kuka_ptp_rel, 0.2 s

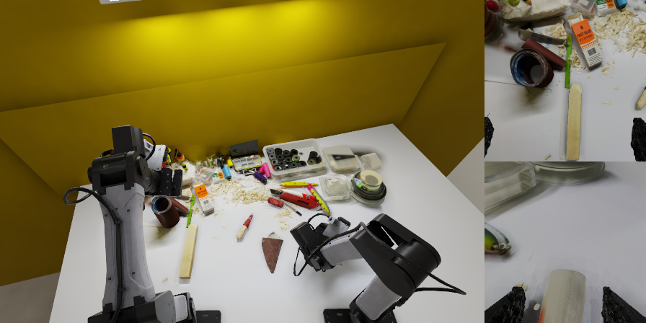R joints 35 94 22 5 62 64, 271 -247 18, 64 -64 -43, -69 -72 3, 54. L joints 12 76 99 -83 6 11, 275 295 307, 49 0 -87, -1 -100 0, 94. Camera -126 62 855, 66 2 -75, -1 -100 -3

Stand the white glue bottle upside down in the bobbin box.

R: PTP_REL {A1 -3.22, A2 -7.30, A3 4.62, A4 -12.74, A5 -7.74, A6 0.57}
R: GRIP(46.1)
